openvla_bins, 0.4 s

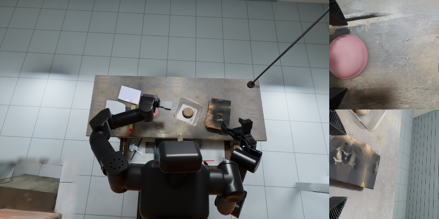R 403 62 1217, -16 -54 83, 98 -16 8, 103. L -82 21 1367, -1 32 95, -15 94 -32, 103. Camera 1312, 1 -32 -95

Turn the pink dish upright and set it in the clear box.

128 128 128 128 128 128 255 128 130 133 127 128 128 255
